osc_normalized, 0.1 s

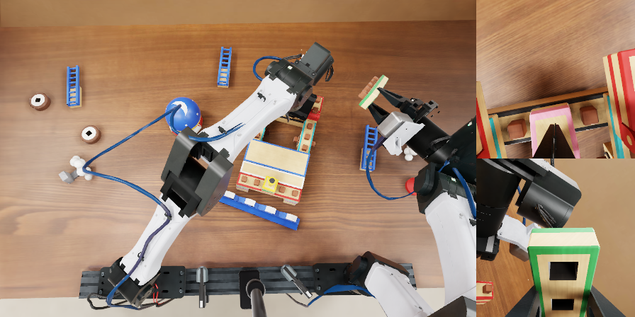R 345 -245 269, 80 59 -12, 43 -41 80, 31. L 429 -121 78, 31 -18 -93, -48 -88 1, 0. Camera 61 29 780, 30 -1 -95, -2 -100 0

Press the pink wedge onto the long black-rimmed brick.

[0.000, 0.000, 0.000, 0.000, 0.000, 0.000, 1.00, -0.001, -0.002, 0.002, 0.000, 0.000, 0.000, 1.00]
